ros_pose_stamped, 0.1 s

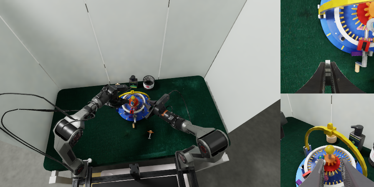R 307 -107 221, 72 64 -27, 66 -75 1, 22. L 319 80 189, 17 2 -99, -1 -100 -2, 6. Camera -141 -42 1051, 53 -3 -85, -8 -100 -1
right_pose: {position: {x: 0.3067, y: -0.1069, z: 0.2211}, orientation: {x: -0.744, y: -0.286, z: -0.567, w: 0.210}}
right_gripper: {position: 0.0224}
left_pose: {position: {x: 0.3194, y: 0.0803, z: 0.1886}, orientation: {x: -0.996, y: 0.006, z: -0.085, w: 0.011}}
left_gripper: {position: 0.0057}

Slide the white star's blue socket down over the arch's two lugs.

right_pose: {position: {x: 0.3105, y: -0.1084, z: 0.2200}, orientation: {x: -0.747, y: -0.277, z: -0.566, w: 0.213}}
right_gripper: {position: 0.0238}
left_pose: {position: {x: 0.3550, y: 0.0403, z: 0.2338}, orientation: {x: -0.980, y: 0.014, z: -0.199, w: 0.017}}
left_gripper: {position: 0.0000}
